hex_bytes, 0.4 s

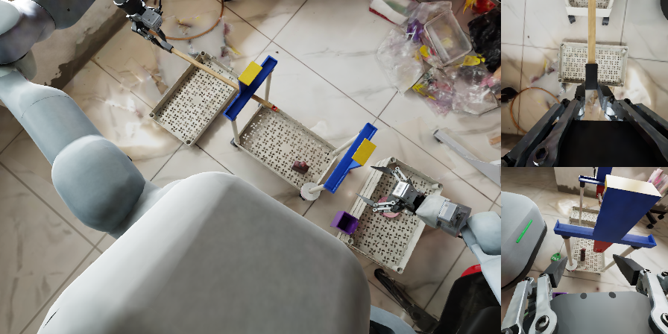R 324 803 91, -63 62 46, 48 -16 86, 86. L -290 873 555, 30 93 -19, -53 0 -85, 20. Camera 1181, 0 99 16, 100 0 0

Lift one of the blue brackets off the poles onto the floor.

9E79BD7327CAAB3A4927B800800800800800800DFC
